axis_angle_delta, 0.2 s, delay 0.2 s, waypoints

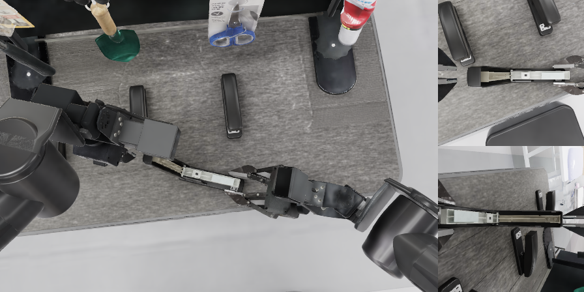R 393 -60 19, 31 82 -49, 94 -35 0, 29. L 462 115 125, -6 -16 -99, -93 37 -1, 9. Camera 291 -15 942, 19 -2 -98, -13 -99 0

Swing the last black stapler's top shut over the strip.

right position: 0.0 0.0 0.0; rotation: -0.23 0.45 -0.86 0.2; gripper: 0.0
left position: -1.3 -2.8 -0.8; rotation: 0.89 0.41 -0.20 0.3; gripper: 0.8
